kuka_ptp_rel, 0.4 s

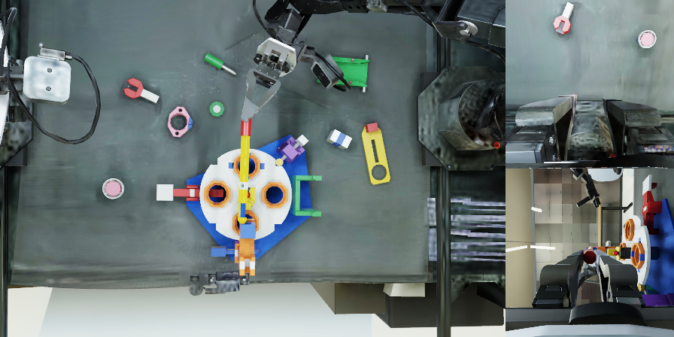R joints -28 30 19 87 94 131, -16 -30 159, -92 38 1, -1 0 -100, 16. L joints -2 -36 32 0 89 -3, -7 287 241, 0 -8 -100, -100 0 0, 26. Camera -122 0 852, 3 -6 -100, 0 -100 6

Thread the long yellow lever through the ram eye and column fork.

R: PTP_REL {A1 -2.50, A2 1.52, A3 -2.08, A4 -1.51, A5 1.45, A6 0.32}
R: GRIP(0.0)
L: GRIP(26.0)
